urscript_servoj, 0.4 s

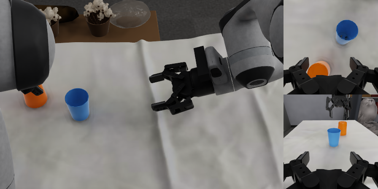R joints -2 38 3 -117 83 109 161, 541 -25 103, 3 95 -31, 100 -3 0, 85. L joints -10 30 21 -112 -49 128 81, 602 275 115, 5 -44 -90, -99 -13 1, 85. Camera -119 57 946, 61 -5 -79, -8 -100 0
servoj([-0.0325, 0.6686, 0.0603, -2.0442, 1.4535, 1.9101, 2.8176]) # right
rq_move(1) # right
servoj([-0.1675, 0.5259, 0.3620, -1.9609, -0.8504, 2.2386, 1.4180]) # left
rq_move(0) # left

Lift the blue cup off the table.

servoj([-0.1651, 0.4830, 0.3192, -2.0301, -0.8939, 2.2352, 1.4816]) # left
